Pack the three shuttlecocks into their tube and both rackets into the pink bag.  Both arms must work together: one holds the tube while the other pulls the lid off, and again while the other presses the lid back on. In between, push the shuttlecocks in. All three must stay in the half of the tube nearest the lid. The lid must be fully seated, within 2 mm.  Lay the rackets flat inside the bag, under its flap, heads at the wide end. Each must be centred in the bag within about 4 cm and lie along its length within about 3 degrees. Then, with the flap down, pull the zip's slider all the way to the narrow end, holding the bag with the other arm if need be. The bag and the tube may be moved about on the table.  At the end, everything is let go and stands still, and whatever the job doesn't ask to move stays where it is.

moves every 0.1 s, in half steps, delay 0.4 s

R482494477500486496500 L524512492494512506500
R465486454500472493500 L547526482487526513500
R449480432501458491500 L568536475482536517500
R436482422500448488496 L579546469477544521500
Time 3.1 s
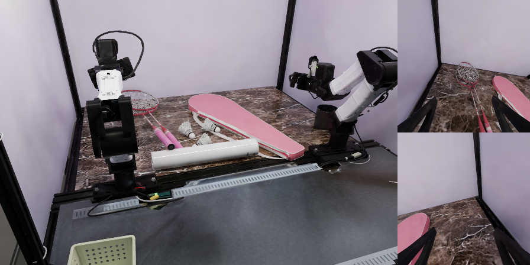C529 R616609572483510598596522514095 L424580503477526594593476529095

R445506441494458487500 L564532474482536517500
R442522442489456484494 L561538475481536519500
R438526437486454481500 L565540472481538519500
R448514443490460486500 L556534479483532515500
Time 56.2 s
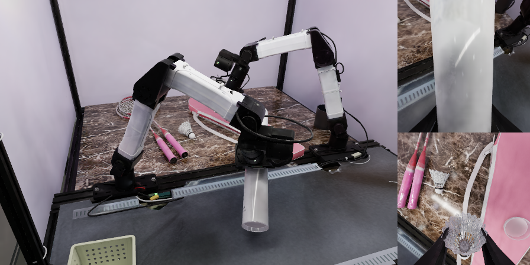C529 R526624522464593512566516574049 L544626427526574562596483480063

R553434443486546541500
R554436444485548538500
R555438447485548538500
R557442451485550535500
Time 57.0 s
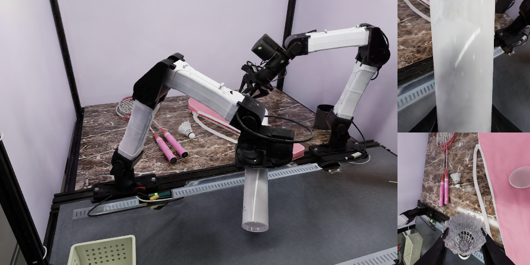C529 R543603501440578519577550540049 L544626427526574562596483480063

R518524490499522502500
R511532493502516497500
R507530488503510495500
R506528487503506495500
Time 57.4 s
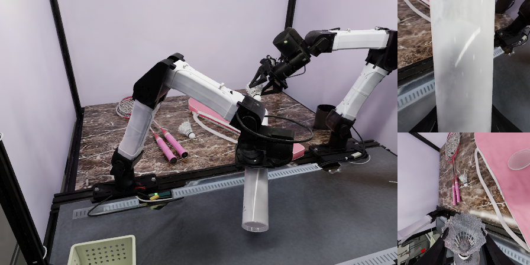C529 R550593491431568524572566522049 L544626427526574562596483480063

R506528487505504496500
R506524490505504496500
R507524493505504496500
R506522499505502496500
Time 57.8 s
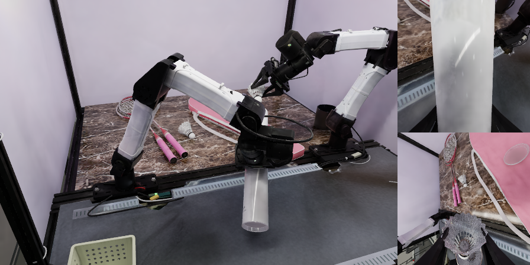C529 R551594489431567527572567515049 L544626427526574562596483480063

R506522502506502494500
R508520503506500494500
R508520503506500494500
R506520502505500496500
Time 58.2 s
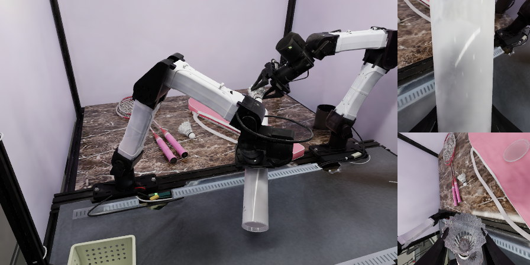C529 R551594487432567528572568514049 L544626427526574562596483480063

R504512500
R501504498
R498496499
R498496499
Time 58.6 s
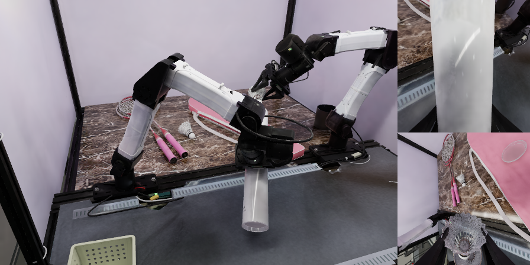C529 R552596487433568529573566514049 L544626427526574562596483480063

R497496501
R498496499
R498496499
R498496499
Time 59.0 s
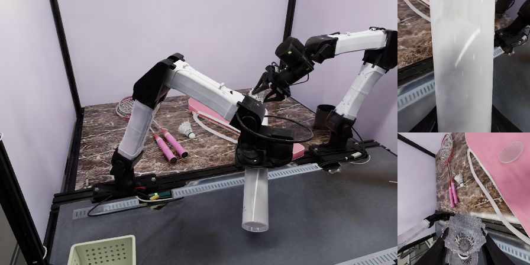C529 R552598487434569530574565515049 L544626427526574562596483480063

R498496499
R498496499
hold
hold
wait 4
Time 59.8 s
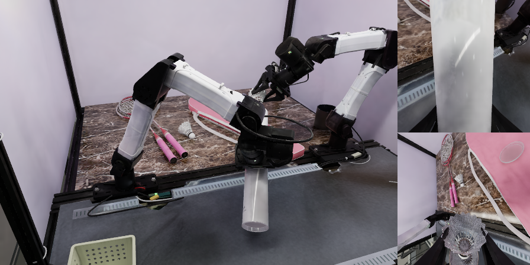C529 R552597487433568530574566515049 L544626427526574562596483480063

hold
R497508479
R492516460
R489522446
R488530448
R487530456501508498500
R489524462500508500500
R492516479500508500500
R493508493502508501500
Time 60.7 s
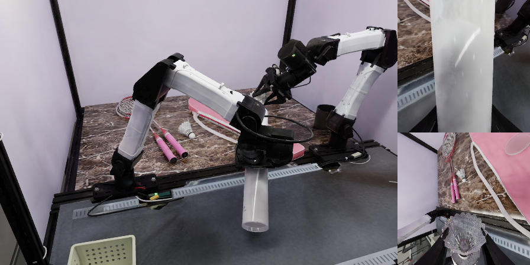C529 R551598480432568528573566517049 L544626427526574562596483480063

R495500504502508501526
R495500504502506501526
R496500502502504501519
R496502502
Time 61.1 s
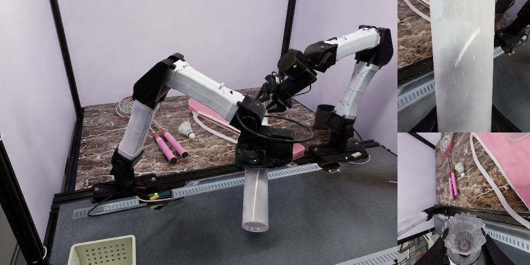C529 R550602474433569528574565517049 L544626427526574562596483480063

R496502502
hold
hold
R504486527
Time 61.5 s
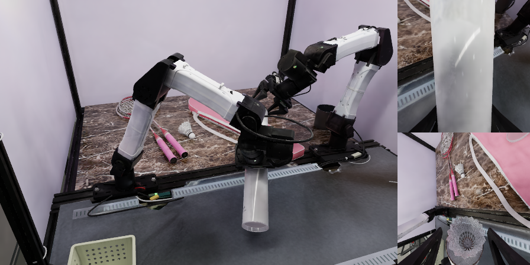C529 R550602474433568529574566515074 L544626427526574562596483480063

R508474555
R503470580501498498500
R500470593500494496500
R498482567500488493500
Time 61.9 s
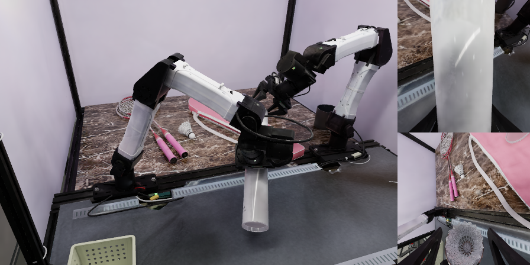C529 R550603474433568530574566515074 L544626427526574562596483480063

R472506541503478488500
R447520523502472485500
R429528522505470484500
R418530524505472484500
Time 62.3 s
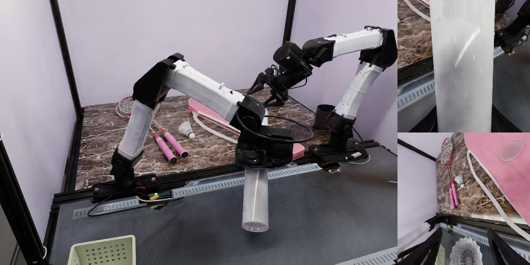C529 R550599487435568535575566512074 L544626427526574562596483480063

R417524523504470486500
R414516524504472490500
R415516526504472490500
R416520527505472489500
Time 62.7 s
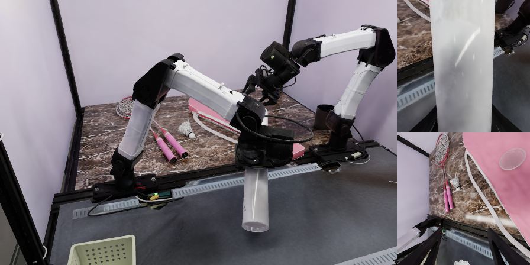C529 R545605494441573533580557519074 L544626427526574562596483480063

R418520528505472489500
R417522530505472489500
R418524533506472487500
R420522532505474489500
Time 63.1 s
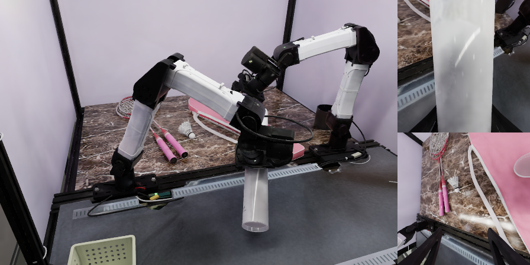C529 R533612499445578530583548527074 L544626427526574562596483480063

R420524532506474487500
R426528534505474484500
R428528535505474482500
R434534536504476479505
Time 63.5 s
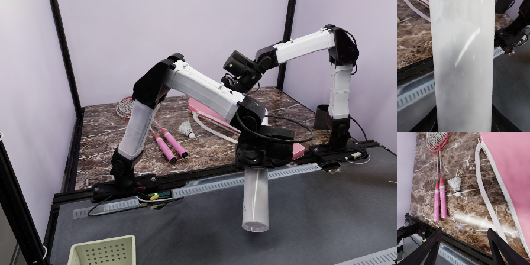C529 R521618504450582528584539537074 L544626427526574562596483480063

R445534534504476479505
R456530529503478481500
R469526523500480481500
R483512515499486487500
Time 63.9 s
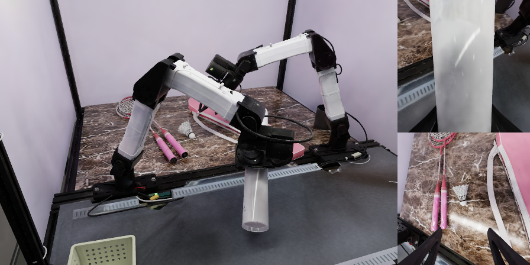C529 R507623510452583528583532546075 L544626427526574562596483480063

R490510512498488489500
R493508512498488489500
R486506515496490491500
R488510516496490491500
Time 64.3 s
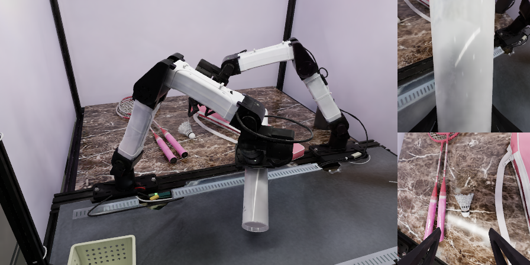C529 R498628514457586528581524553079 L544626427526574562596483480063

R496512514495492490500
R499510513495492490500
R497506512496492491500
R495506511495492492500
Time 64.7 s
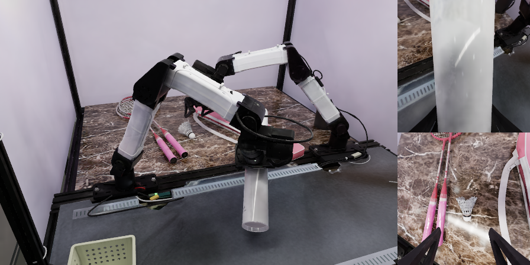C529 R495630515458586528580521556079 L544626427526574562596483480063

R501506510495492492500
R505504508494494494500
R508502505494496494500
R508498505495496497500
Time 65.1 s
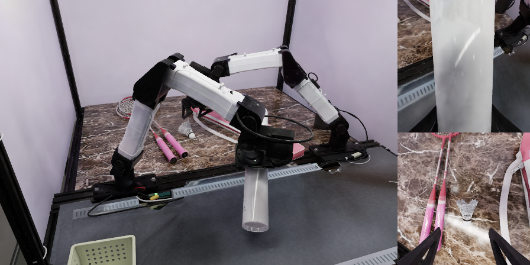C529 R493631517460587528580518558079 L544626427526574562596483480063

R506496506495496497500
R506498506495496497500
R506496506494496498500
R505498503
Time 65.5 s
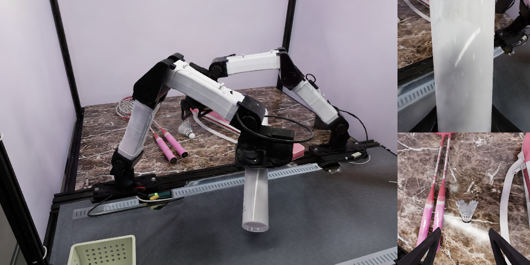C529 R492632517462588527579516558079 L544626427526574562596483480063

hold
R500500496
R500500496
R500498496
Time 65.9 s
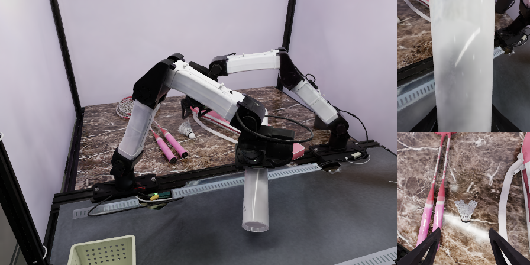C529 R493632518462589526579517559079 L544626427526574562596483480063

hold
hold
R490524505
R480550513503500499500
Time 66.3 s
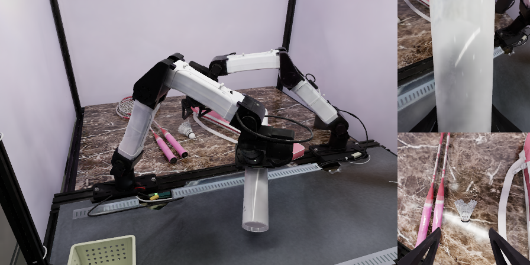C529 R493632518462589524578517560079 L544626427526574562596483480063

R471574520
R461592525
R456588529
R451570533503502507500
R458532528502502511500
R468506520502502511500
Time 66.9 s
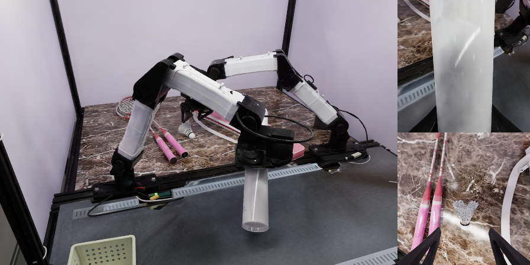C529 R492639518464590523578516560079 L544626427526574562596483480063

R478490512502502511495
R479486510504502509495
R482488510502502508494
R483490508502502508494
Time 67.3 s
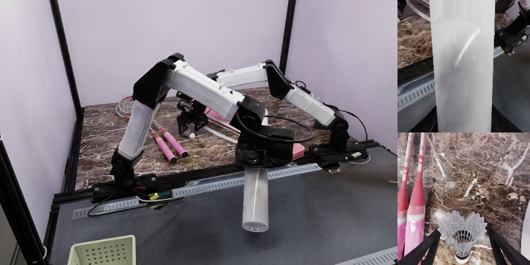C529 R488652521466591524579514560079 L544626427526574562596483480063

R487496509501502506494
R494504506501500503494
R497506505502502501494
R500504504500500500494
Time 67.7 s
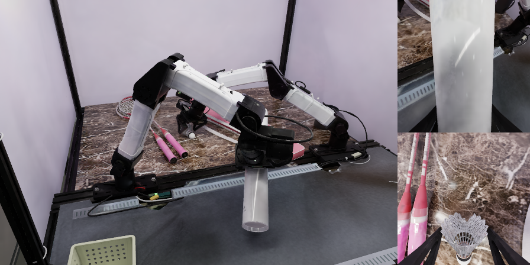C529 R487650522464590524579515560073 L544626427526574562596483480063

R501504503500500500494
R502504501501500498494
R502502501500500500494
R501502498501500498494
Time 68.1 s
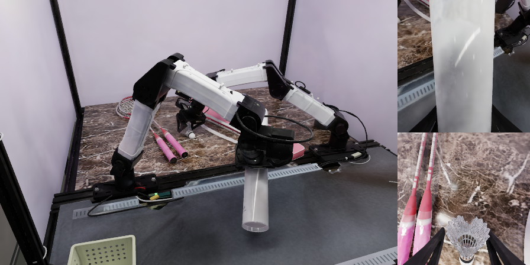C529 R485650522462589525578517560064 L544626427526574562596483480063

R501502498501500498494
R503502499501500498494
R503500499501500498494
R503500499501500498494
